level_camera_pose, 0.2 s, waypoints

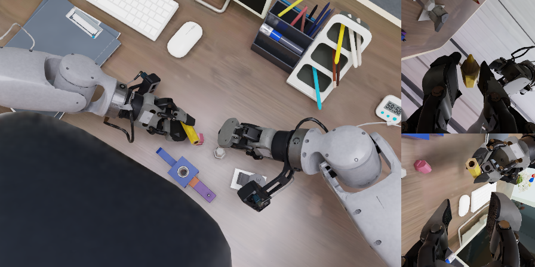R 56 738 122, -78 59 22, -53 -80 29, 45. L -30 793 160, 87 42 -25, 48 -69 54, 21. Camera 967, 0 98 18, 100 0 0
R514684281422559522447420529045 L493698290587542475548431554021

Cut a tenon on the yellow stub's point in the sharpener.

R512684283423560522446420527046 L493698290588541476546441566000
